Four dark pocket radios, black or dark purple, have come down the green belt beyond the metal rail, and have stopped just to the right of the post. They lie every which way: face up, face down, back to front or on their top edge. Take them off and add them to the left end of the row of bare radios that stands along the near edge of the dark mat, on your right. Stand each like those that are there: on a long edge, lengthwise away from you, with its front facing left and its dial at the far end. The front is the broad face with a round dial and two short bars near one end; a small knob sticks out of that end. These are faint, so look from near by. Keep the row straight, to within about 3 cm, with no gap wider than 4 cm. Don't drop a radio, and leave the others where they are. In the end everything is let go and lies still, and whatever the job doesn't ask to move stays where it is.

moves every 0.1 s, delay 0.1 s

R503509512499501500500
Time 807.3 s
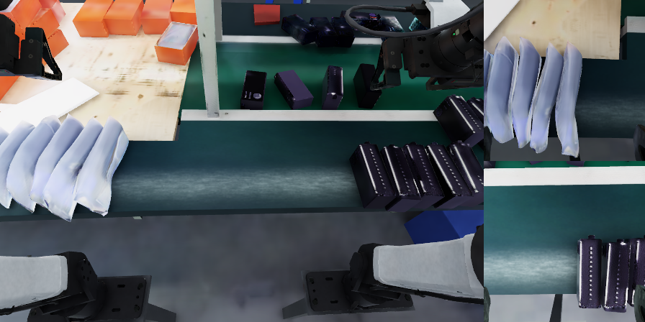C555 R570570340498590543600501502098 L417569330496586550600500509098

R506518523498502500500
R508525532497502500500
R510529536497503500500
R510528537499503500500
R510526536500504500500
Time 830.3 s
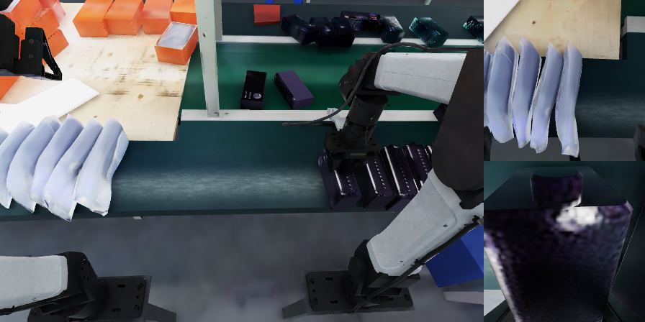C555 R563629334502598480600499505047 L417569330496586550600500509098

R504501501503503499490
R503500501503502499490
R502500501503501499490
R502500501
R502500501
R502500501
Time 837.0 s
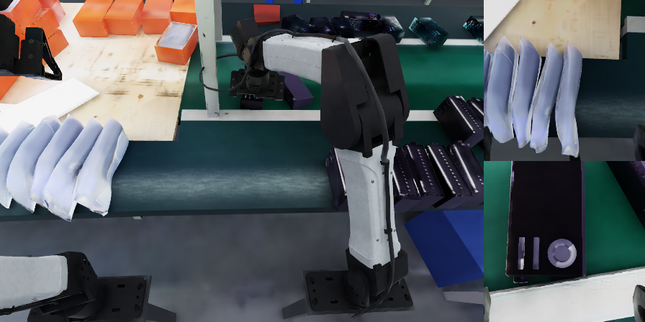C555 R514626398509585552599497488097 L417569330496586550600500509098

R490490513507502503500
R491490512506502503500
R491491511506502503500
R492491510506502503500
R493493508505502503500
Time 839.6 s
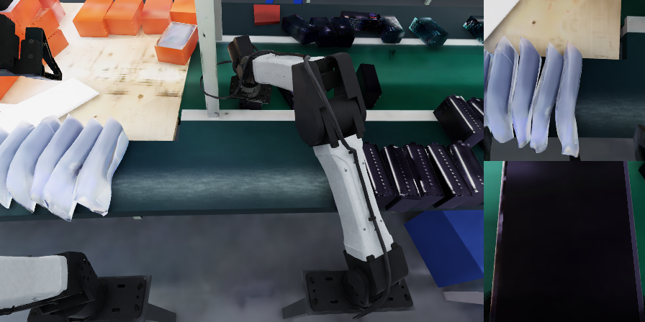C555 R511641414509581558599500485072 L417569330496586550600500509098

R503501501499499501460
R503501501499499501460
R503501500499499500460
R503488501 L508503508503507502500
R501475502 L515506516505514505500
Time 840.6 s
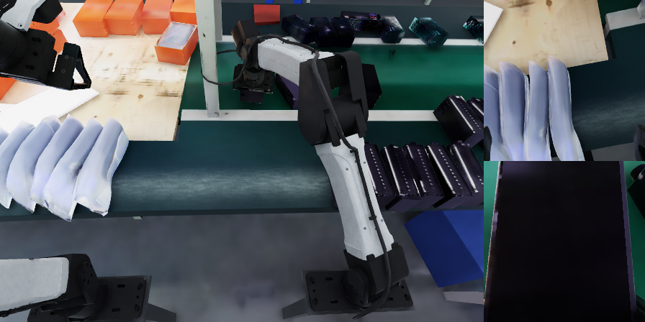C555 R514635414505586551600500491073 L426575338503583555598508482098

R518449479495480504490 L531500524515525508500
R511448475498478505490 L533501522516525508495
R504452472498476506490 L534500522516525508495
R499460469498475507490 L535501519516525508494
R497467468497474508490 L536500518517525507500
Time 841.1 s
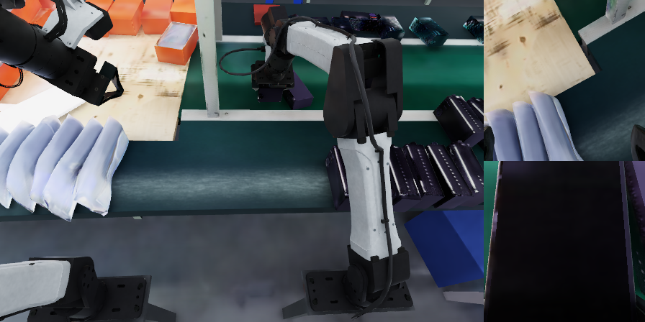C555 R523627405491592539599505513073 L437580345514577562586521454093

R495471464497474508490 L538501515517525507500
R495471463498475509490 L539501514517525507500
R493470461499475510490 L540502511518525507494
R490470460499475511490 L540503510518525506494
R487471459499475512490 L540504506518524506494
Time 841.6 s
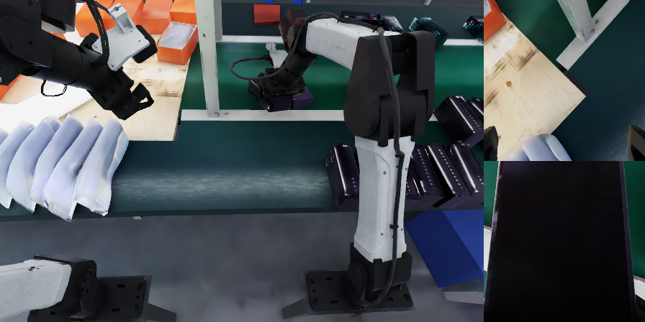C555 R525626392474593524591515538073 L451587348527571565566535434086

R485473456499475513490 L541502505518525505500
R484476453498475514490 L542503501519525505500
R483477450498475514490 L543504499519525504500
R482477449498476515490 L543506495519525504500
R480478447498476516490 L542506493519525503500
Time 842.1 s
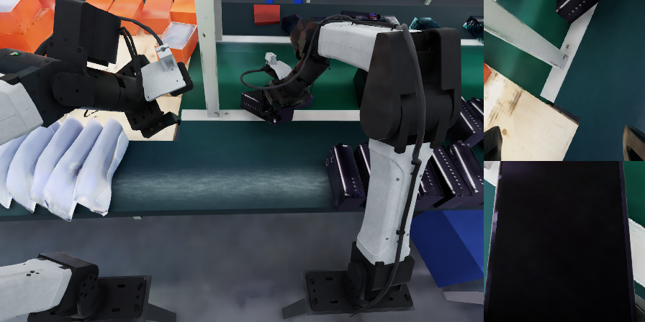C555 R523626377459591508576529558073 L467595348542565563540550423084

R479477446497477517490 L541507490519524503500
R479478445497478518490 L540507488519524502500
R482478458498483515490 L529499493516518501500
R481478456497484516490 L527499491516517500500
R480478453497483516490 L529500488516518500500
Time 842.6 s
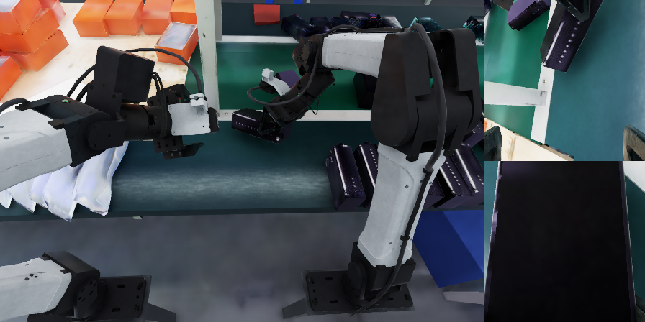C555 R520626362448585493557541571073 L479602343554560559516562423084

R481478457497486515490 L526502487513516500500
R481478454496486515490 L525504484513517500500
R481477455495487516490 L523503485513516499500
R480478452494487516490 L522505483513516499500
R482477461495490513490 L518499488510512498500
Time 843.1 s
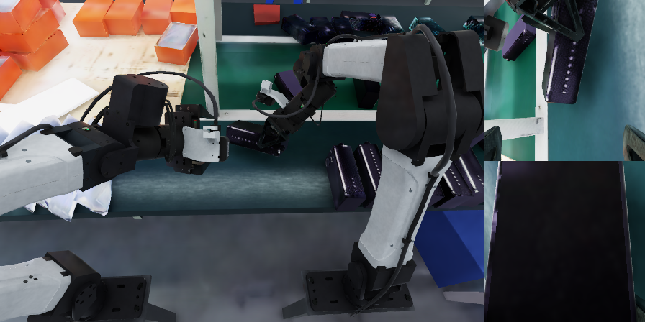C555 R518627351441579481542549576073 L488609336563557553498569428084

R483476465496491513490 L515495491510510497500
R484476467496493512490 L513494492510509497500
R486476466495493512490 L513497489509510498500
R486477467494494511490 L511498489507509498500
R486477470495494511490 L510496491507508497500
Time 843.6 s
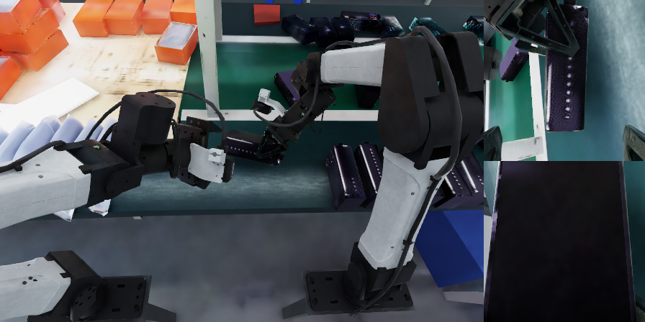C555 R516626344438575475532553578073 L491611333567554550490574433084

R487477471495495510490 L509496492506507497500
R487477471495496510490 L509496492506507497500
R488477471494496510490 L510495492506507497500
R488477472494496510490 L509496492506506497500
R489478475495497509490 L507495494505505497500
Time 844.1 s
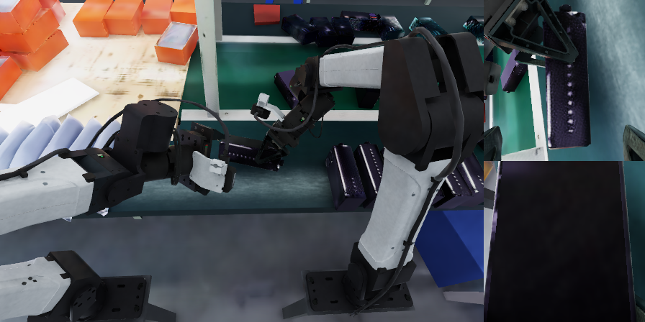C555 R515626340437572471526555579073 L493612331570552548486576437084

R489478478495498508490 L505494496504504497500
R490478479495499507490 L505492498503503497500
R490478481495499507490 L504492498503502497500
R490478481495499507490 L504493498503502497500
R490478481495499507490 L504493498503502497500
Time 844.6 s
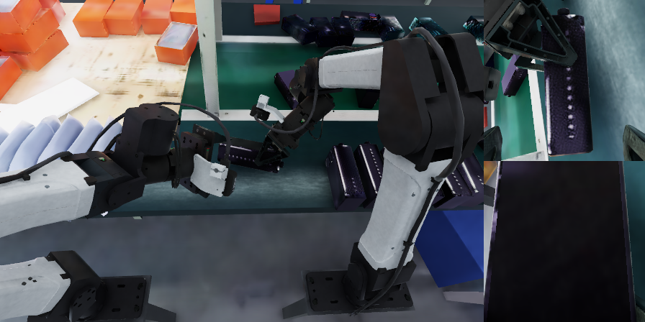C555 R514625339436571470525556579073 L494612330571551548486577438084

R492480483496499506490 L503494498502502498500
R494486488496500505490 L502497499
R497494494497500503490 L501499499
R499500497
hold
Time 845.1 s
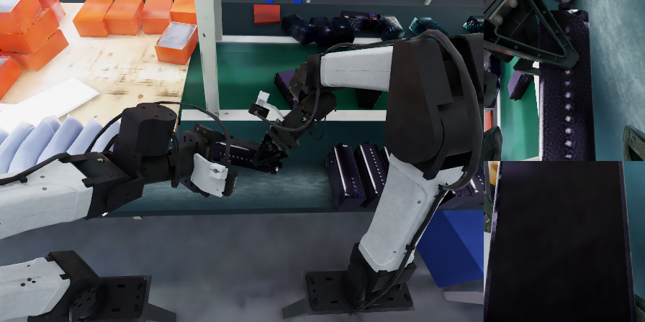C555 R512620335432566467520560577073 L495611330573549548486579440084

R501503500
R501502501
R501502501
R500502501
R500502501
R501502501
R500502501
R501502501
R501502501 L510508506
R500502501 L519513511
R500502501 L523517515
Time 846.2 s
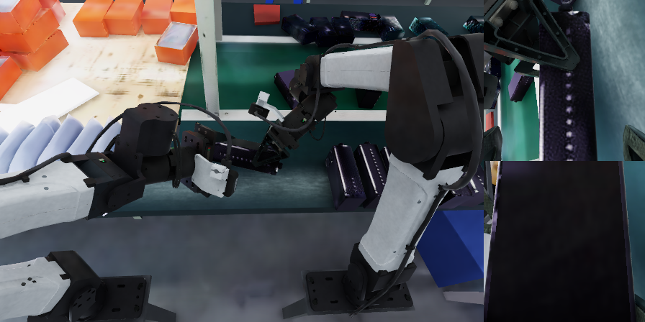C555 R512620335432565467520560577073 L497613330573550546484578439084

R500502501 L516507516
R500502501 L515495519504496496500
R500502501 L516489520505496495500
R500502501 L517493520504497496500
L515495518502497497500
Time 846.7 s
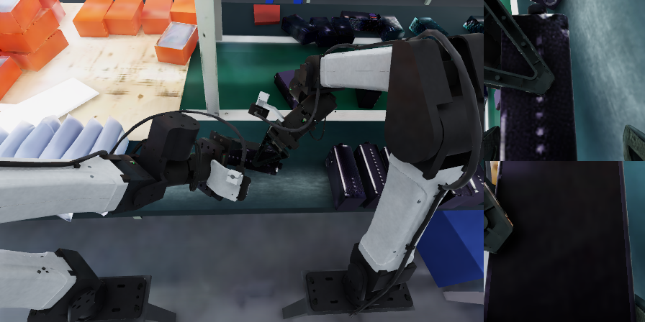C555 R512620335432565467520560577073 L503620332573552544482577439084

L512494517502497497500
L511493515502497497500
L511495515502497497500
L511496514502497498500
L511497514502496498500
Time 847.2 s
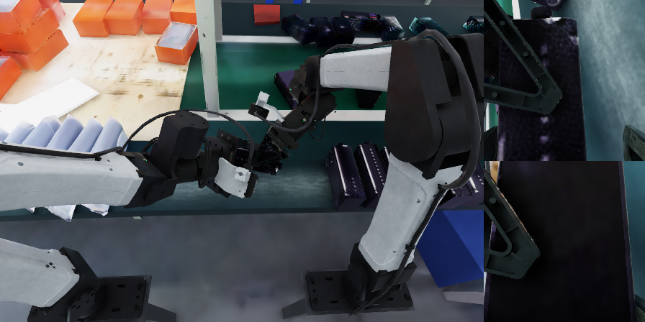C555 R512620335432565467520560577073 L506621334573551545483577439084

L508494513502496498500
L506493512502496498500
L504492511501497498492
L504493510501497498492
L504493510501497498495
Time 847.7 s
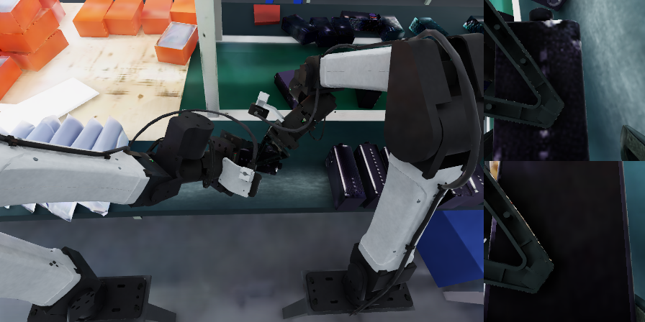C555 R512620335432566467520560577073 L507621335573551545483578440076

L503494510501497498500
L503495508501497498500
L501497505
L500499503500499500460
L500500502500500500460
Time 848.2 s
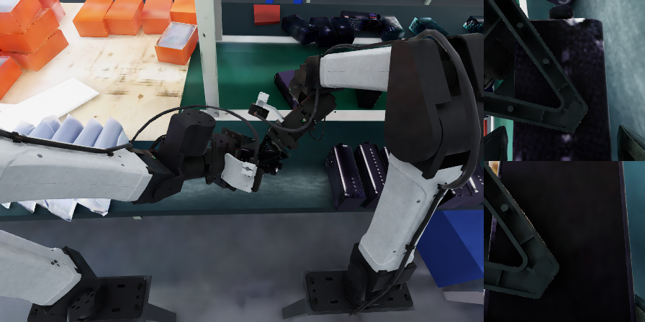C555 R512620335432566467520560577073 L508620337573549548486579440057

L500500501500500500460
L501496501501500499460
L501496501501500499460
L501496501501500499460
L501497502
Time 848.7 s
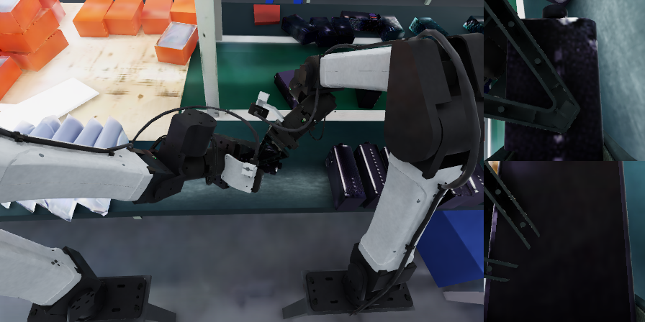C555 R512620335432566467521560577073 L507621337573550547485578439042

L501497501
L501497501
L501497501
L501497501
L501497501
L501497501
L501497501
L501497501
L501497501
L501497501
L501497501
L501497501
R501500499499500500527 L501497501
R501500499499500500527 L501497500
R500500499499500500523 L501497500
R500500502
R500500503
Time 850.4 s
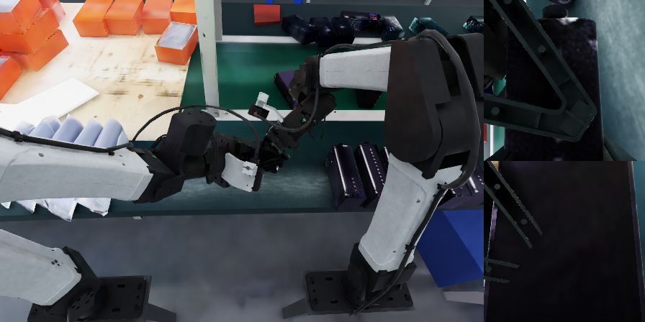C555 R512620334432565466520561576097 L508620337573549548486579440042

R500500503
R508493507
R516486510
R522480512
R527479512
R528479508 L504501499493496499490
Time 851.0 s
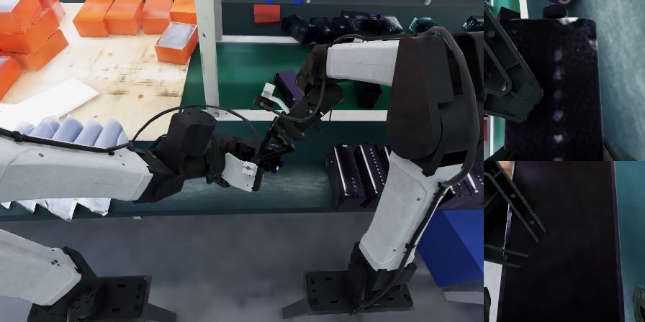C555 R516614339431565468520559578097 L508620337573549548486579440042

R529480506498499497500 L509501499486492498490
R533480507501501495500 L512501500481488497490
R537481509503504493500 L512505499478486497490
R530487505503504493500 L505513498481488500490
R529487507505506491500 L502520497479486501490
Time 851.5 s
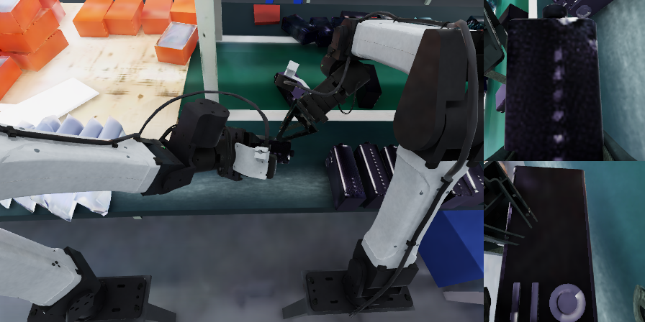C555 R527607345431567473525557578097 L513616338572550548499570428042

R530485509508507490500 L503520497477484502490
R533481514512510489500 L507516497476482501490
R536479517513512488500 L509513498476481500490
R536481518513514487500 L507513498477479500490
R534483519513514487500 L505516498476478501490
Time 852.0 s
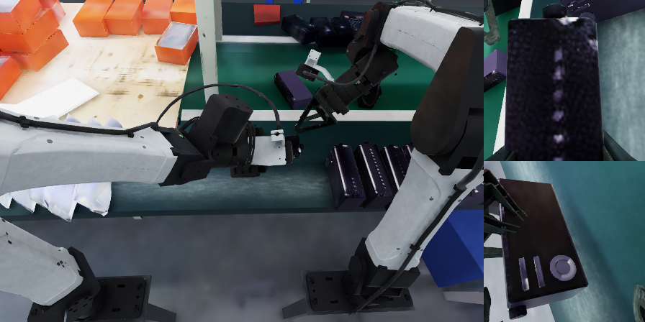C555 R537602349435575487538546580097 L518616337566558547516550415042

R534484519513515487500 L505518497476477502490
R534483520514516487500 L505517497477476503490
R534482521514516487500 L504516497478476503490
R534482521514517487500 L503517497479475503490
R533482520514517488500 L502517498480474504490
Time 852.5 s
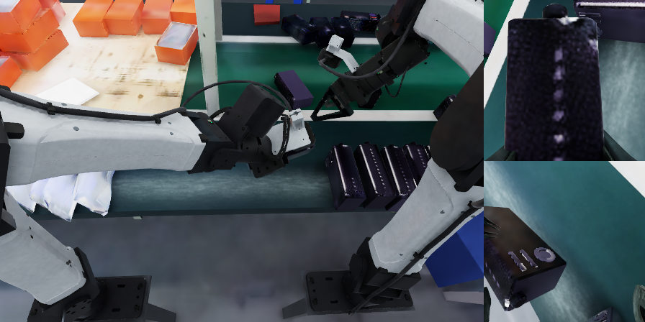C555 R547597353444583507556531577097 L525616336558567547540528412042

R534481521515518488500 L502518498481473504490
R533480520515518488500 L501518497482473505490
R533481518514519489500 L500518496483472505490
R532482517513520490500 L499518497485471505490
R533483517512520490500 L498518497486471506490
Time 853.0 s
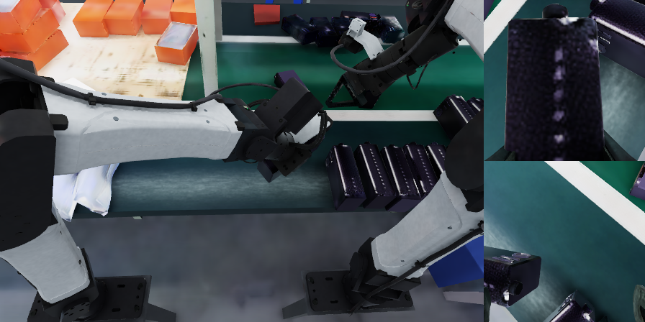C555 R557591358456586528572514568097 L532617335546574549565509424042

R532483517513520491500 L497519496487470506490
R531483517513521491500 L497519496488470507490
R530483517514521492500 L495520496490469507490
R529481518515522492500 L494520496491469508490
R526484520515522494500 L492521495493469508490
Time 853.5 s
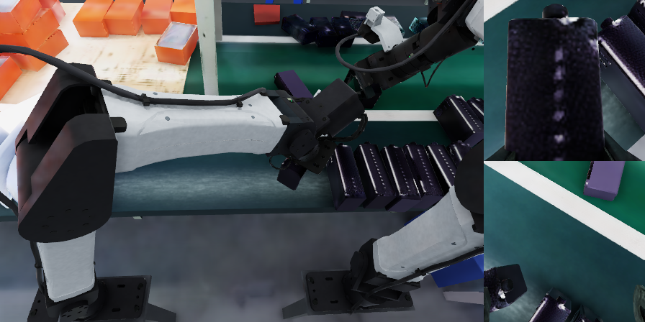C555 R564587362470585544584503554097 L540617333533579551586497449042

R523486521515523494500 L491521495494468508490
R511498522513521497500 L489522494496468508490
R499509523511520498500 L488522494498468509490
R488516520508514499500 L485523495500470509490
R487514518507511500500 L483523495501473510490
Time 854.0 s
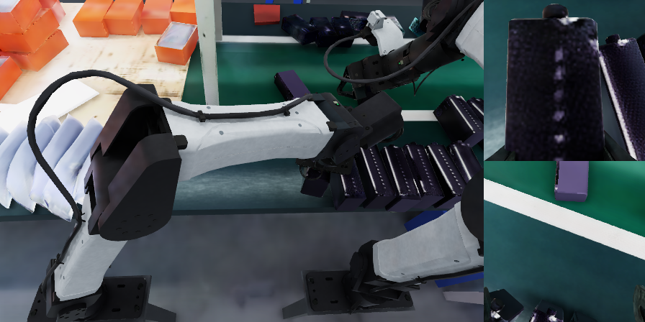C555 R563593364480584551593499538097 L548619330519581555598490481042

R492508517508509500500 L480522496502476511490
R499500516509508499500 L477519498502483512490
R499499514508507498500 L477521500502488512490
R499498512507506498500 L476522500502492513490
R498500510506505498500 L479523501502494513490
